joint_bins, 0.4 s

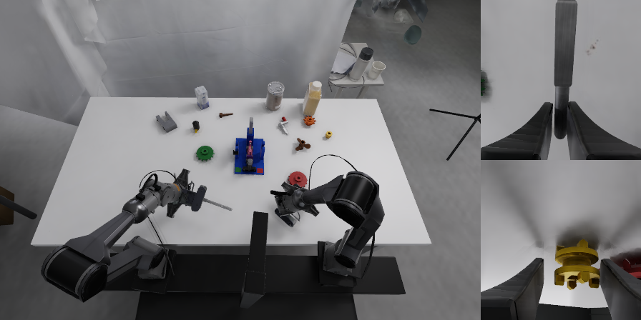R joints 71 104 -32 -54 51 -32, 219 -226 22, 43 -49 -76, 75 66 -1, 47. L joints -25 60 -27 0 34 86, 203 207 92, 39 -16 -90, -84 33 -43, 10. Camera -173 38 927, 52 -2 -85, -1 -100 2

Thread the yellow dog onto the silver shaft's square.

128 128 128 128 128 128 115 128 125 130 125 126 135 0
